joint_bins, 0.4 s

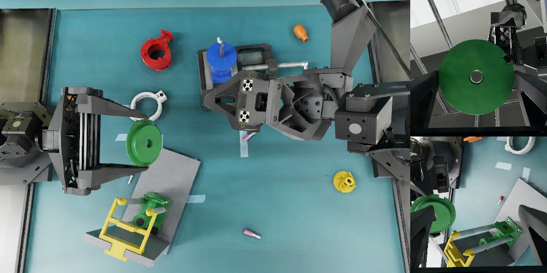R joints 15 -12 13 -37 52 116, -15 -29 323, 29 73 -62, 16 -67 -72, 77. L joints -17 -28 61 -25 -38 -143, -60 101 289, -5 -100 3, 96 -4 29, 67. Camera -142 2 673, 23 2 -97, -1 -100 -2

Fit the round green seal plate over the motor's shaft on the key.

128 128 128 128 128 128 255 142 176 110 131 77 126 185
